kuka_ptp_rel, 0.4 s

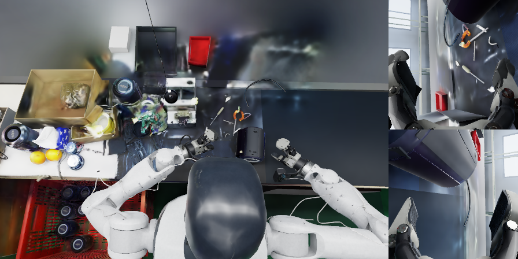R joints -68 10 28 -109 -92 27 -33, 357 -312 102, 64 73 -27, 38 0 92, 94. L joints 66 -51 -41 -115 129 -17 5, 380 -34 121, 44 -87 -23, -35 7 -94, 94. Camera 79 44 1219, 30 1 -95, 2 -100 -1

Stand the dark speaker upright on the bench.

R: PTP_REL {A1 -1.45, A2 -0.92, A3 -1.94, A4 -1.57, A5 -16.60, A6 10.14, A7 14.01}
R: GRIP(94.0)
L: PTP_REL {A1 -8.65, A2 -4.66, A3 7.98, A4 4.33, A5 12.75, A6 -2.33, A7 2.51}
L: GRIP(93.5)
